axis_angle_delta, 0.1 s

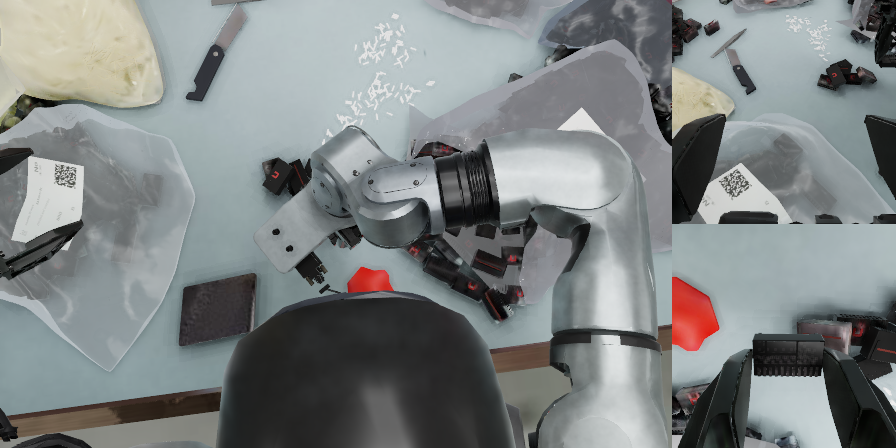R 215 11 55, -11 10 -99, 84 54 -4, 38. L 250 276 160, 48 -78 -39, -85 -53 2, 82. Camera 109 18 698, 16 -1 -99, -9 -100 0

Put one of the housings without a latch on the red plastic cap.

right position: -3.4 -1.1 -0.5; rotation: -0.10 -0.16 0.98 4.0; gripper: 2.5
left position: 0.0 0.0 0.0
